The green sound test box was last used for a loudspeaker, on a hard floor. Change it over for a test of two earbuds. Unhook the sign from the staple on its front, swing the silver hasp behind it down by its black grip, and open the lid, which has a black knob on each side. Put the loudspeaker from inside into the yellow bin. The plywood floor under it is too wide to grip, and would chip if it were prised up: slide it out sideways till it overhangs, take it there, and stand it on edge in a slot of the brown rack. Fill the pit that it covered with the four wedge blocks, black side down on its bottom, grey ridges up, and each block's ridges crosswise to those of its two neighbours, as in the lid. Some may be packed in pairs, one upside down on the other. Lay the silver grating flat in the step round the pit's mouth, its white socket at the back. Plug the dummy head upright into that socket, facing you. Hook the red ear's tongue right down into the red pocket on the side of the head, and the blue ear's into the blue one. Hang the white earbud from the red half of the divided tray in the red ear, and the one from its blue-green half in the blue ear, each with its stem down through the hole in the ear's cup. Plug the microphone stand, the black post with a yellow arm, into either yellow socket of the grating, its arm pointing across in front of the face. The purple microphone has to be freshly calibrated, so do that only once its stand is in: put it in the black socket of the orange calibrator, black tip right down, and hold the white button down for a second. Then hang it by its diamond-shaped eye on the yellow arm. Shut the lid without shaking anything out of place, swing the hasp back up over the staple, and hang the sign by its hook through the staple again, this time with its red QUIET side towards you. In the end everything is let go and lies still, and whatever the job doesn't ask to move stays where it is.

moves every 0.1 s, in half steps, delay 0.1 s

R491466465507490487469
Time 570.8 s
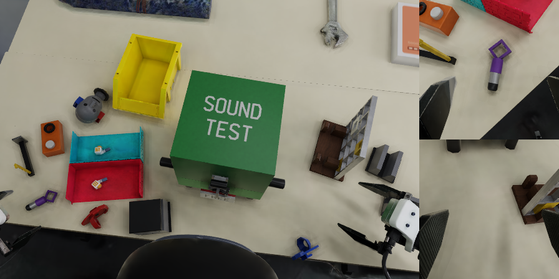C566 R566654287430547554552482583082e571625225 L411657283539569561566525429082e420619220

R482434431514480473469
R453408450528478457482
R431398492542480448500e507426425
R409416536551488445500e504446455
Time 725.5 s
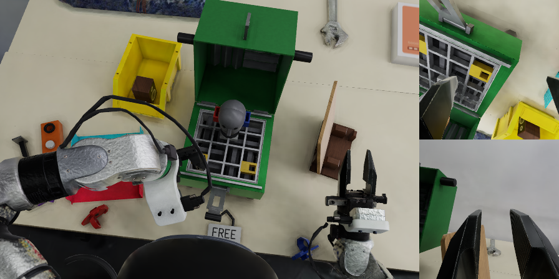C566 R561622302499449586598485492022e571625229 L484640295527595517406530482080e430594271

L448520438438472461500
L451514446442468459500
L452508458446462459500
L453504468448456456500
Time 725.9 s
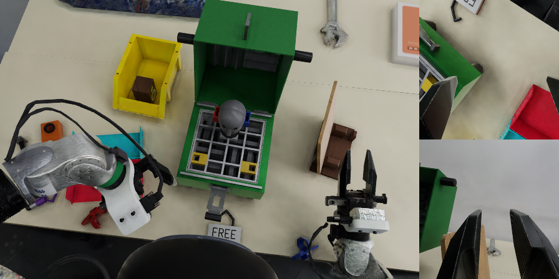C566 R561622302499449586598485492022e571625229 L473645285545589492420536452080e421594260

L452502480454450456500
L449500486458446456500
L445502491462442457500
L441502495466440459500
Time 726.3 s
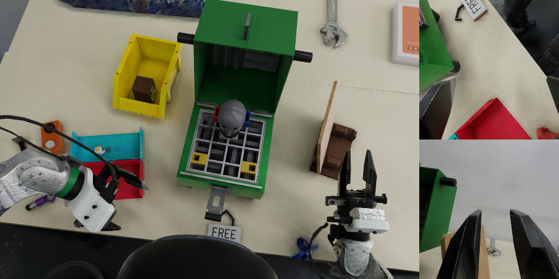C566 R561622302499449586598485492022e571625229 L463647280568572486447533422080e418594253

L437506495470436460500
L434508498475434462500
L431516496477430466500
L429522494481430468500
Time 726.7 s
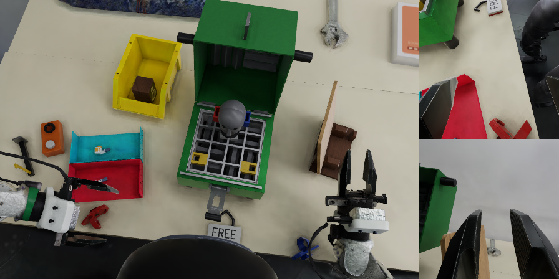C566 R561622302499449586598485492022e571625229 L453649278584553501487523404080e417598249

L437522495486440477500
L446518497491450485500
L451516496493458491500e495524466
L453520490491460491500e497526464
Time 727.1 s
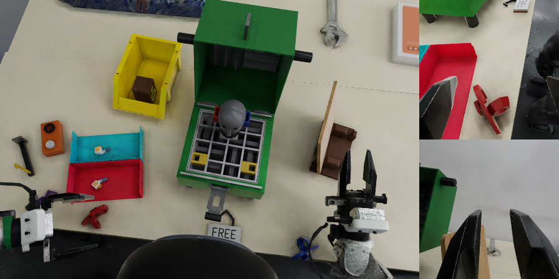C566 R561622302499449586598485492022e571625229 L446652276588542523519514403080e416603246

L455518496493460491500
L456514502497460490500
L455520492493462493500
L453522488493462493500
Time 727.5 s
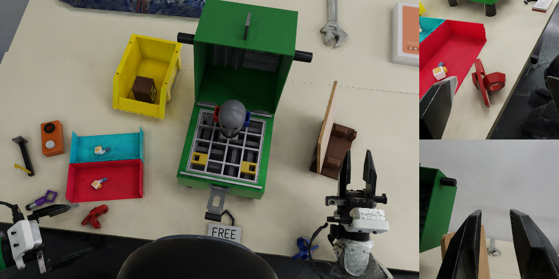C566 R561622302499449586598485492022e571625229 L440656274583536542544505410080e416609240

L465514489494474499500
L475508492496486502500e500502478
L485504491496496504500e499496484
L489506491496498504500
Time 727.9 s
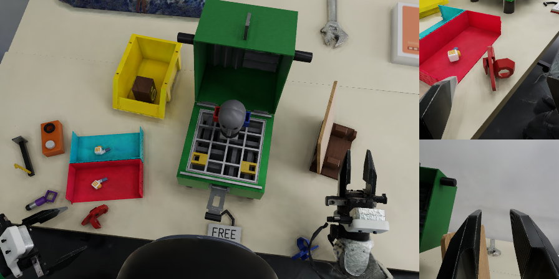C566 R561622302499449586598485492022e571625229 L436658274578533553555503417080e416611237

L492506495
L491508491494498505500
L491506491494498503500
L493504493
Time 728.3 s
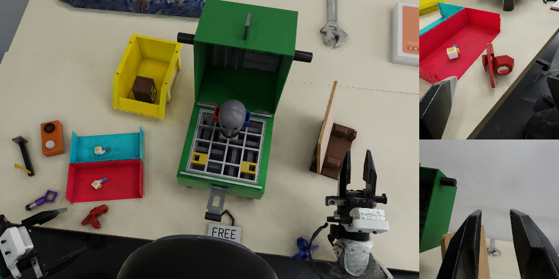C566 R561622302499449586598485492022e571625229 L435658274578534553555502417080e416611236

L496502496
hold
hold
hold
L519508514500496500474
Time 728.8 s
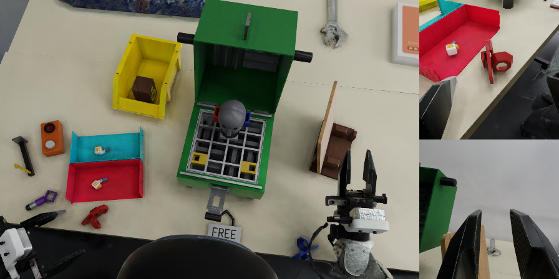C566 R561622302499449586598485492022e571625229 L435659273578535553556501417080e416611236

L541518531500494502474
L553524527498500500485
L548524518
L533520511
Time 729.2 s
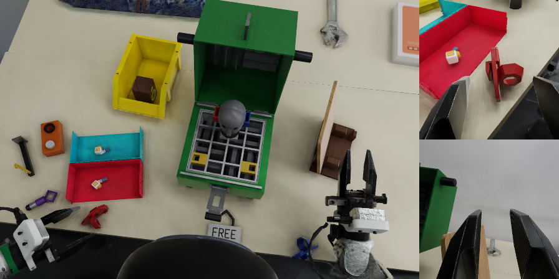C566 R561622302499449586598485492022e571625229 L440661278575536555558503419055e416611239

L529514507
L518508502
L512504499
L508502497
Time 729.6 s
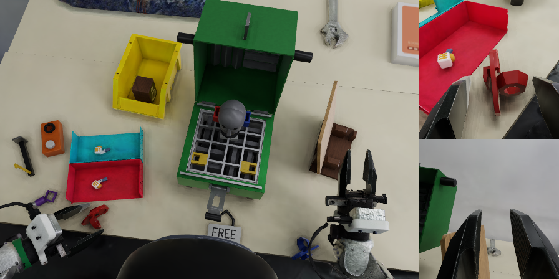C566 R561622302499449586598485492022e571625229 L443663280575537555558503419054e417612240

L508500499
L508500497
L508500497
L506500499
L504500500
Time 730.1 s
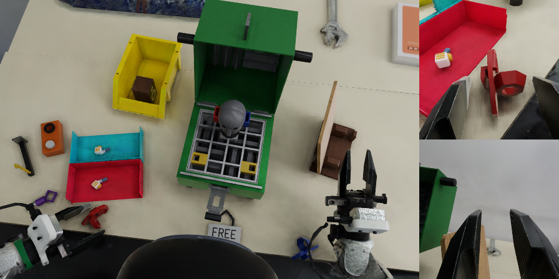C566 R561622302499449586598485492022e571625229 L444663280575537555558502419054e417612240

hold
hold
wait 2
L500498500500500500475
L500498500500500500475
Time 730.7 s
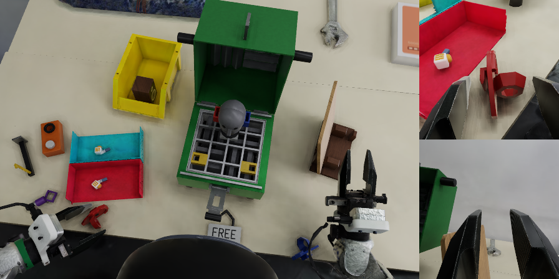C566 R561622302499449586598485492022e571625229 L444663280575537555558502419049e417612240

L500500500500500500487
L498500500500500500492
L498500502500500500491
L500500500500500500491
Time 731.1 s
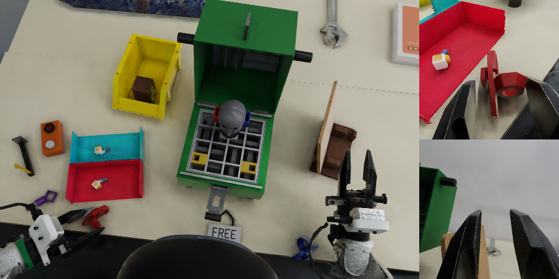C566 R561622302499449586598485492022e571625229 L444663280576536554558501418039e417612240

hold
hold
hold
hold
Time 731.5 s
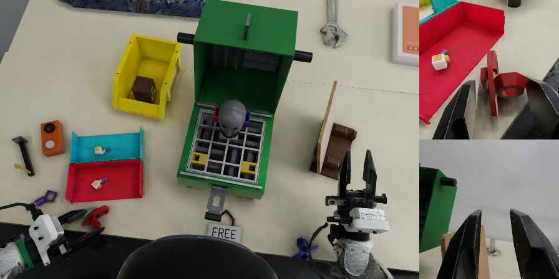C566 R561622302499449586598485492022e571625229 L444663280576536554558501418039e417611240

R476484500506492475500 L507470505502502496490
R454470498512486451500 L515442509503506494490
R436464498518482434500 L549422528506518477490
R431466496522484432500 L580418543509528463490
R431470496524486432500 L601422547500530450490
